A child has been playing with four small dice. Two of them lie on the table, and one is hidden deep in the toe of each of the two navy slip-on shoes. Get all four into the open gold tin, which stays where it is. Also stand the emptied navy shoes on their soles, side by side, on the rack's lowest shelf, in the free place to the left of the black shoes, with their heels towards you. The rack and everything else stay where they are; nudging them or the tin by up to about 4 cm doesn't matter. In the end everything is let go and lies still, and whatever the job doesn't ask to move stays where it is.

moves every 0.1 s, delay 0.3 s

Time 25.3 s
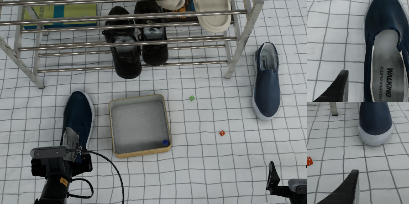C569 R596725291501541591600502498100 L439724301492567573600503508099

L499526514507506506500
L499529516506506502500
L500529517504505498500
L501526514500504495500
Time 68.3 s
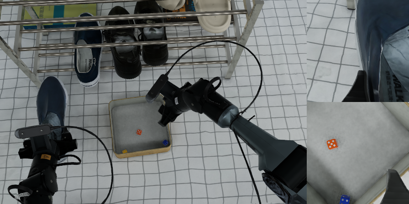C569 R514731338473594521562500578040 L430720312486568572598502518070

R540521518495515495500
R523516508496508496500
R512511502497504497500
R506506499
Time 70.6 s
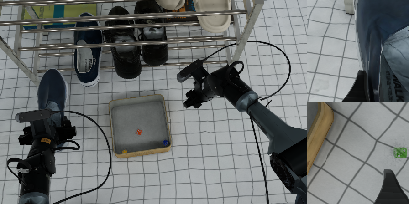C569 R535738347485597520581500559044 L428721325487572568599502517070

L496497555505500500490
L497496554506500500490
L498496548505500500490
L499496544504501500490
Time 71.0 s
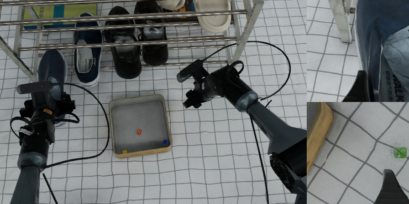C569 R535738347485597520581500559044 L426722344487572568598502517070

L499496540
L500496538
L501498532
L501501527
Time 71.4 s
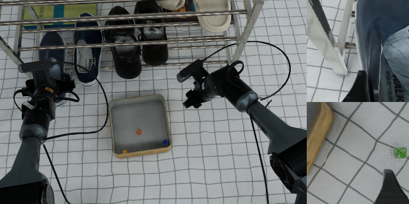C569 R535738347485597520581500559044 L424722359487570570598502517070

L502505517
L503508509
L504506504
L503503503
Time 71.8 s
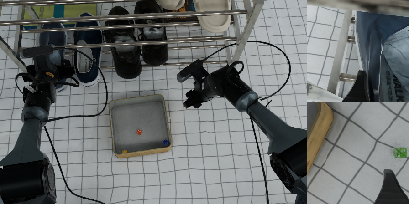C569 R535738347485597520581500559044 L423723369487569571599501517070

L503502502
L504501501
L504501500
L504501500
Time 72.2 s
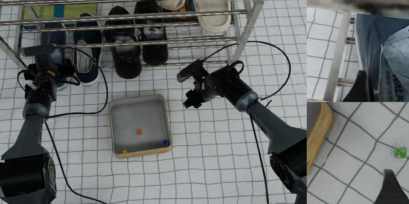C569 R535738347485597520581500559044 L423725370487569571599502517070

L504501500
L504501500
L503501499
L502501499
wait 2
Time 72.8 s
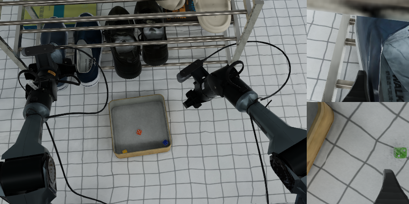C569 R535738347485597520581500559044 L424725370487569571599501517070

hold
L501500499500500500514
L501500499500500500514
L501501499499500500510
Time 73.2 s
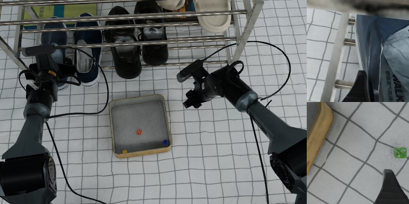C569 R535738347485597520581500559044 L424725370487569572599501517070

L499504497
L499506496
L499506496
L499501495
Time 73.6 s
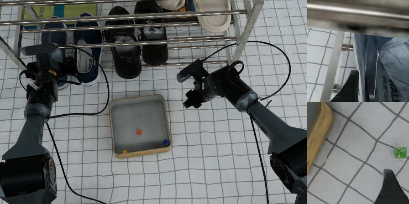C569 R535738347485597520581500559044 L424724371487567573599501517082

L500497494
L501489489
L502481485
L504474472
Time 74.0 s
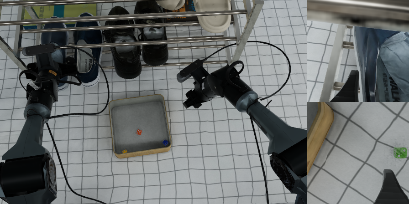C569 R535738347485597520581500559044 L425724370487568572599501517082

L506473461
L509473451
L511473447499501500500
L515478439500502501506
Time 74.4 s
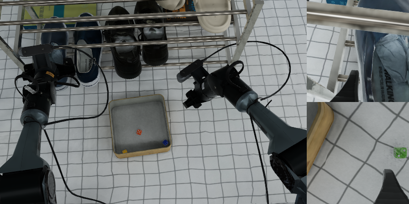C569 R535738347485597520581500559044 L426715363487567573599501517082

L519482434501503502506
L519491429501504503508
L518497427501504504506
L515507426501503504508
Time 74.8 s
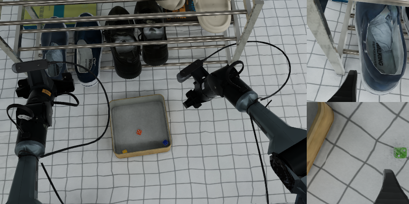C569 R535738347485597520581500559044 L430704344487566574599502515087

L512514427501503504505
L507517441501502504505
L505517455501502503500
L503513475
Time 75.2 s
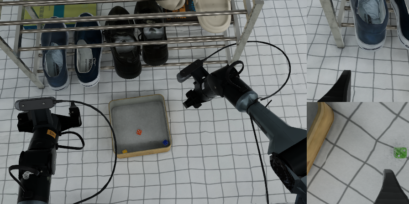C569 R535738347485597520581500559044 L435703319487562577599506511097

L501508489
L500505496
L500504498
L500505499
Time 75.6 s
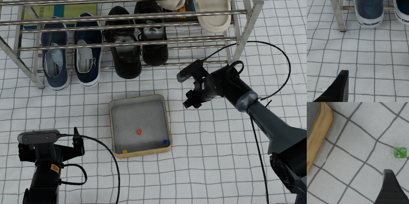C569 R535738347485597520581500559044 L436705308487559580599508510099

L500505499
L500504499
L500503499
hold
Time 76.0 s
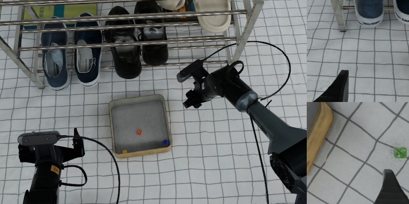C569 R535738347485597520581500559044 L436706308487559579599508510099

hold
hold
hold
R498508502501500501500
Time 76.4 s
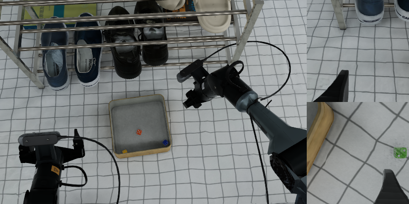C569 R535738347485597520581500559044 L436706307487560579599508510099

R497516505502499501500
R495526508502499501492
R494534509502499501492
R494533507500499500500
R495527506
R495519504499499500500
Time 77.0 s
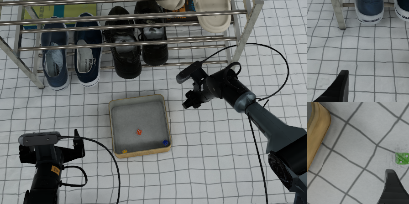C569 R534744349485596522581500559037 L437706307487560579599508510099

R495513504499499500500
R495507504
R495502504
R496500503
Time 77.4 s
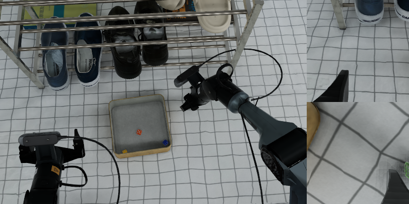C569 R534752350486597520581500559037 L437706307487560579599508510099

R496500502
R497500501
R497500501
R497500501500499500463
